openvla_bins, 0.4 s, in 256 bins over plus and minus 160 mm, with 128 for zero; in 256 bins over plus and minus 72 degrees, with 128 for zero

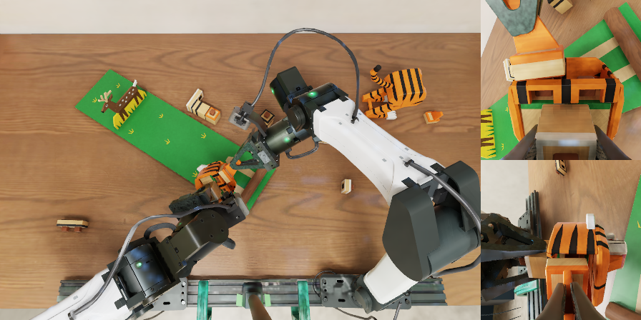R -10 8 630, -80 48 35, 12 -45 89, 5. L -65 73 635, 21 -50 84, 46 81 37, 31. Camera 784, 0 -33 -95

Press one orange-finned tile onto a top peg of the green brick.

126 124 123 134 129 136 0 130 134 135 125 128 130 0
